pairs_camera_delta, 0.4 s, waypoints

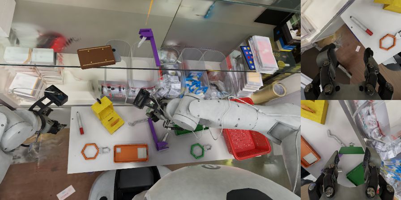R 4 37 783, -49 0 87, 45 -86 25, 59. L -354 78 684, 0 5 100, 81 59 -3, 62. Camera 855, 22 -35 -91

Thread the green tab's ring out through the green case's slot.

R: position x=+49 y=+1 z=+18 rotation rx=-1.3 ry=+3.7 rz=-7.1 grip=-4 | L: position x=+0 y=+0 z=+0 rotation rx=+0.0 ry=-0.1 rz=-0.1 grip=+1
